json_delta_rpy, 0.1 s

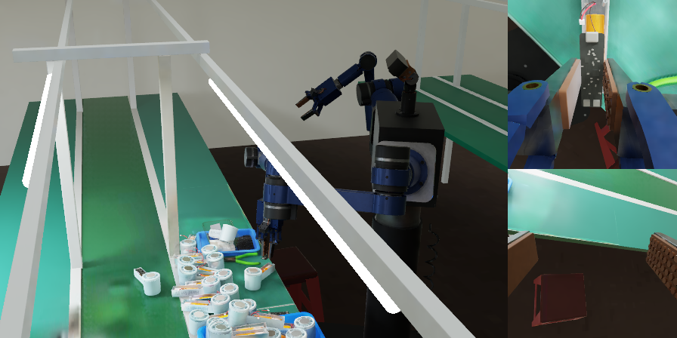R 324 -502 408, 77 2 -63, 31 -88 35, 75. L 377 60 86, 5 11 -99, 93 -37 0, 17. Base. Camera 151 1874 1104, 14 -92 -37, -99 -15 0

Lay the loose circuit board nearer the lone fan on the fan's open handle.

{"left": {"position": {"x": 0.1, "y": 1.6, "z": -6.0}, "grip": 0.21}}
